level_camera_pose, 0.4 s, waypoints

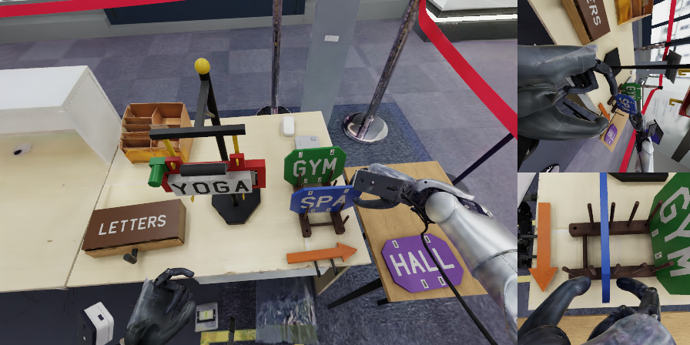R 226 519 299, -54 84 -1, -3 -1 100, 30, tips 72 100 126, 60 138 129, 38 110 68, 21 117 74, -1 120 70. L -136 442 67, 93 -23 29, 24 -22 -95, 41, tips 54 -94 137, 44 -151 138, 17 -115 74, -1 -124 83, -22 -128 77. Camera 638, -3 82 58, 100 3 0
R556630325446584499497499600030t500500500i500500500m500500500r500500500l500500500 L466611267593477529524478405041t500500500i500500500m500500500r500500500l500500500

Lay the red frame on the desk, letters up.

R557629325446584498497500600036 L466610267594479529525481405040i500499500
